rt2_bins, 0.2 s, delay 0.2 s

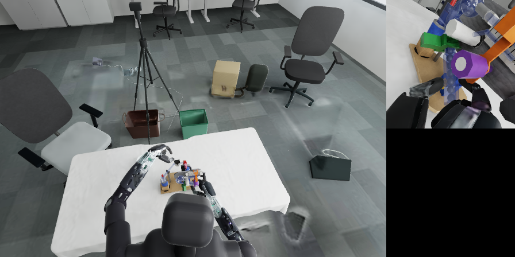R 392 -50 94, 53 82 -22, 75 -33 57, 24, tips 17 18 127, 21 72 146, 6 38 86, -11 34 83, -29 33 81. L 496 66 253, 8 -49 -87, 99 14 1, 28, tips -35 9 128, -33 70 145, -11 34 84, 6 36 82, 22 39 80. Camera -67 -34 1186, 63 -3 -78, -5 -100 0

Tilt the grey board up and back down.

0 128 128 128 128 128 128 255 128 128 128 128 128 128 128 128 128 128 128 128 128 128 128 128 125 122 128 128 128 161 128 128 128 128 128 128 128 128 128 128 128 128 128 128 128
